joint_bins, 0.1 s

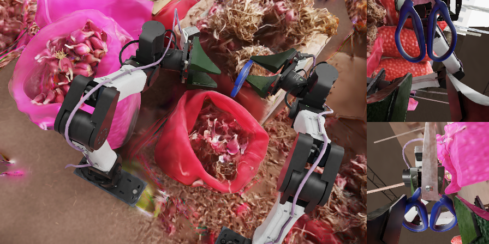R joints 8 121 73 35 -70 94, 432 4 495, 20 98 -8, -29 -2 -96, 71. L joints 4 94 45 33 72 -89, 344 79 526, 36 -93 -8, 24 1 97, 49. Camera -68 -54 1385, 29 16 -94, 48 -88 0

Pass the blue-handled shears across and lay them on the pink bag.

128 128 127 130 128 129 90 128 129 128 129 129 127 145
